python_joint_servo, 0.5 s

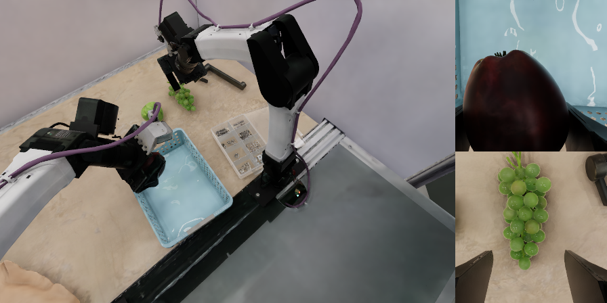R joints 5 98 72 -27 6 7, 422 -283 112, 60 -6 -80, -8 -100 1, 67. L joints -50 99 81 -48 22 39, 218 -19 133, -4 -53 -85, -100 6 1, 73. Camera -105 -5 689, 36 -32 -88, -66 -75 0
right.servo_j([0.091, 1.706, 1.259, -0.473, 0.102, 0.126])
right.gripper.move(0.067)
left.servo_j([-0.873, 1.730, 1.420, -0.838, 0.381, 0.679])
left.gripper.move(0.073)

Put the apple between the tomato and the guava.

left.servo_j([-0.728, 1.982, 1.739, -0.763, 0.114, 0.186])
left.gripper.move(0.056)
